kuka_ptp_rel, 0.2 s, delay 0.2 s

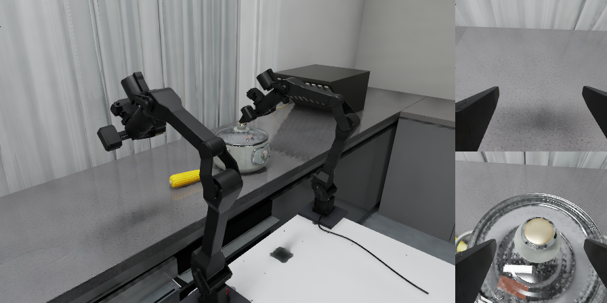R joints 4 76 84 -49 0 0, 369 -271 220, 74 6 -66, 8 -100 0, 86. L joints 0 78 100 -61 -1 -1, 355 306 287, 78 1 -63, 3 -100 1, 86. Camera -465 751 638, 62 -67 -40, -73 -68 0

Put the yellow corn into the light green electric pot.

R: PTP_REL {A1 -0.29, A2 -0.06, A3 -0.09, A4 0.00, A5 -0.46, A6 -0.23}
L: GRIP(86.0)
